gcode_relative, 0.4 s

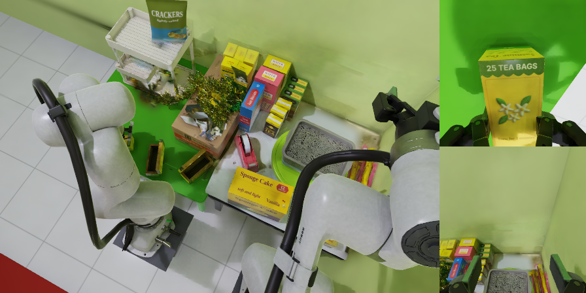R 370 -290 741, 91 0 -42, 0 -100 0, 91. L 213 571 5, 0 1 -100, -90 -44 0, 54. Camera -68 -78 1239, 35 17 -92, 43 -90 0

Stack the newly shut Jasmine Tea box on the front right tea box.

T2 G91 G1 X1.9 Y-2.3 Z26.3 A-0.3 B0.0 C0.4 S53.6
